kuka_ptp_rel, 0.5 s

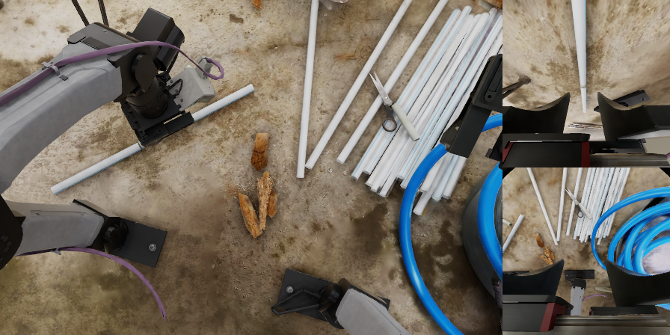R joints -12 84 110 -88 -5 -10, 265 -279 309, 46 -2 -89, -3 -100 0, 87. L joints -10 88 57 -61 0 35, 218 211 67, -2 0 -100, -70 -71 2, 57. Camera 91 -37 696, 17 5 -98, 28 -96 0

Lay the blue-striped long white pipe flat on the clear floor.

L: PTP_REL {A1 0.55, A2 3.03, A3 -6.97, A4 9.98, A5 -0.15, A6 0.95}
L: GRIP(48.4)
